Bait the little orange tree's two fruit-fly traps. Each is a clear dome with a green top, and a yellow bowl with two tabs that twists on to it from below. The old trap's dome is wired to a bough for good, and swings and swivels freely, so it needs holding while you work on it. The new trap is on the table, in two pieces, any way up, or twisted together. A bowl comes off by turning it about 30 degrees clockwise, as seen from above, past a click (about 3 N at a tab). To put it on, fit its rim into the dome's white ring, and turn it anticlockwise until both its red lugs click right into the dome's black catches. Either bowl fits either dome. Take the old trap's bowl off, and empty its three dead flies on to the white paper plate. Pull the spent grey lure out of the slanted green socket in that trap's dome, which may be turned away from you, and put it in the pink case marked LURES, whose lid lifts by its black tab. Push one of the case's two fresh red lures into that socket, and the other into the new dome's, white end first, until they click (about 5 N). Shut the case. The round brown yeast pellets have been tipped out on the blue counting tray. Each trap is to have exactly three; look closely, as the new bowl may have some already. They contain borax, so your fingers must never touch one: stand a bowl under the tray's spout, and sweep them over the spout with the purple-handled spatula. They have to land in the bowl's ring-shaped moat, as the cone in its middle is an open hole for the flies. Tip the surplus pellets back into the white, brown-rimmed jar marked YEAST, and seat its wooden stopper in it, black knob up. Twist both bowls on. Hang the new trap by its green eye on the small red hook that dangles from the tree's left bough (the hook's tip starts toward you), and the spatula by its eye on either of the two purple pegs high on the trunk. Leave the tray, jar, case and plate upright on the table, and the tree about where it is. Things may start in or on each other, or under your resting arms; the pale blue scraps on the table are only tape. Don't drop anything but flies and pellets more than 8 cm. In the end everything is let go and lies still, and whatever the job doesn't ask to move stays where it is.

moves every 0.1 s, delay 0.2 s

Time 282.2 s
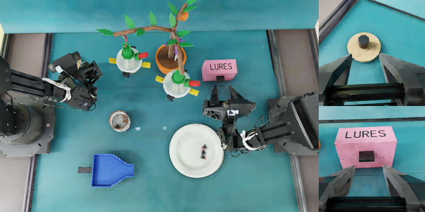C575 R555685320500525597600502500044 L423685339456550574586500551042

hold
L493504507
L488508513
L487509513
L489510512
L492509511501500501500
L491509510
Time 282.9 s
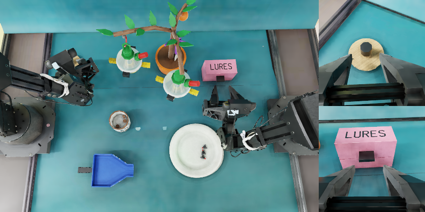C575 R555685320500525597600502500044 L419687344456550575586499551042

L493508508
L495506504
L496506504
L496506504
L495507505
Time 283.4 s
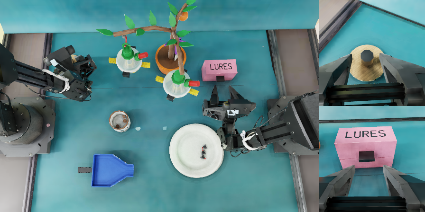C575 R555685320500525597600502500044 L417689347456549575586499551042

L496506503
L498504501
L497503499
L498503499
L499503499
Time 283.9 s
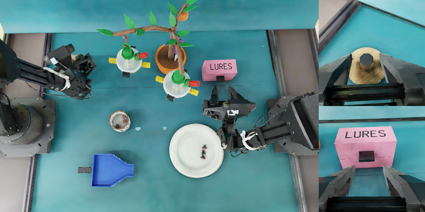C575 R555685320500525597600502500044 L416690349456549575586499551042

L501503499499500500460
L503502501500500499460
L502501501500500499473
L502501500500500500483
L501501500500500500483
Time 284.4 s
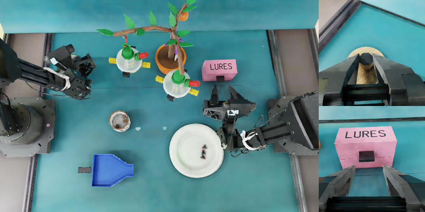C575 R555685320500525597600502500044 L416691349456549575586499551018

L501501500500500500483
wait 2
L502486500
L503471500
L516466487501501497490
L528470473502502496490
L540478460502505497490
L543482453502505498490
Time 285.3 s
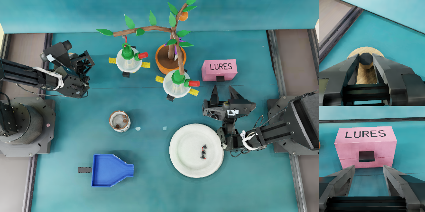C575 R555685320500525597600502500044 L419682345456550575586498552018

L542484450502505499490
L541484450502504500490
L540484450502504500490
L540484450502504500490
L541485449501505499490
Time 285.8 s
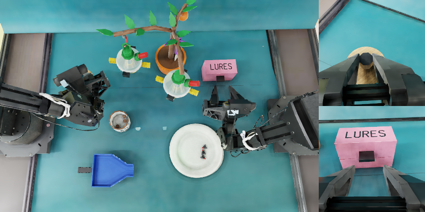C575 R555685320500525597600502500044 L437676323462548579589496546018

L541487449501505499490
L541491449500506500490
L540494448499507501490
L539500447497508501490
L538503446496509501490
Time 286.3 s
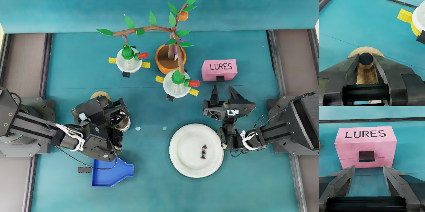C575 R555685320500525597600502500044 L454672301468547582592496539018

L533504453496508501490
L530504458496507501490
L520502471498505501490
L513501481499503500490
L507498491
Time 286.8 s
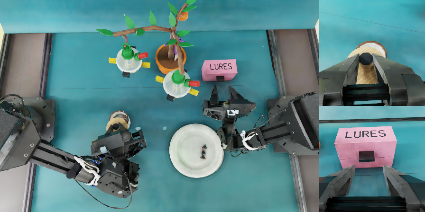C575 R555685320500525597600502500044 L466675282475550583596500529018

L505497495
L504495497
L504495496
L504495497
L504495497
L503496498
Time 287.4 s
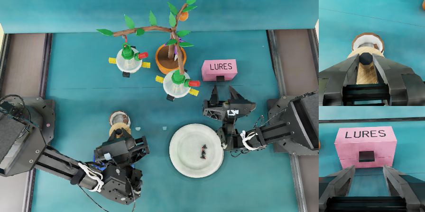C575 R555685320500525597600502500044 L468675281475550583596501528018

L502496498
L501497499
L501497499
L501497500
hold
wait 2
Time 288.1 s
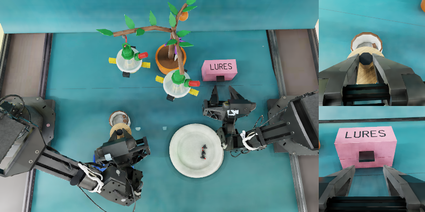C575 R555685320500525597600502500044 L468675280476550583596500528018

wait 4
L497500507496500500490
L494500515493500499490
L493501521491500498490
L493503524491499499490
L493503523491499499490
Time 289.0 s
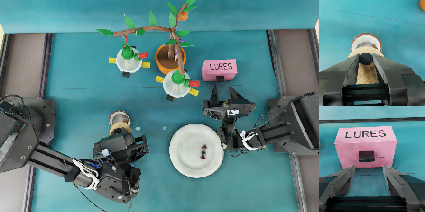C575 R555685320500525597600502500044 L468674283479557580597500526018

L492504521491499499490
L493504518492499499490
L494504516494499500490
L494504512496499500490
L495504508497498501490
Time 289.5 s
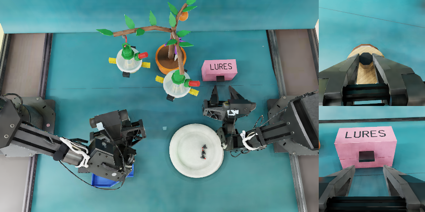C575 R555685320500525597600502500044 L466674291481567572597500526018

L496504505
L496504504
L496506504
L496511504
L496511504
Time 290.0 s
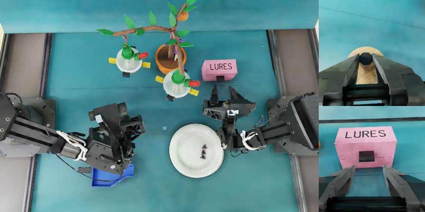C575 R555685320500525597600502500044 L465674292481569570596500526018

L496512504
L495509506
L495507508
L495507510
L495506509
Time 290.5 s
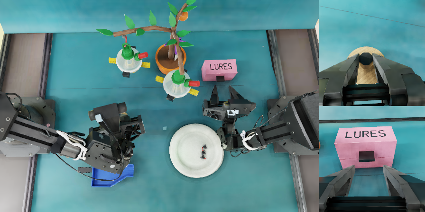C575 R555685320500525597600502500044 L465675292481570569597500526018

L497507506506499502490
L499508502510500503490
L499509498512500505490
L501509496513500505490
L501508496513500505490
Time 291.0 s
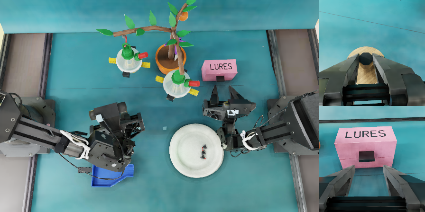C575 R555685320500525597600502500044 L465676294479563575596500527018

L500509497513500505490
L500510497509500504490
L500511497506500502490
L500509499503499502490
L499506500
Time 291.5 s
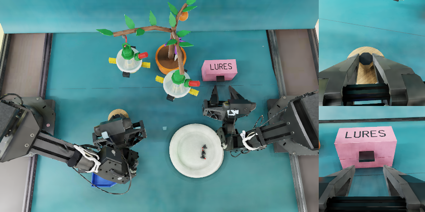C575 R555685320500525597600502500044 L465678292477551583596501526018

L499505500
L498506501
L498506500
L498506501
L499504500
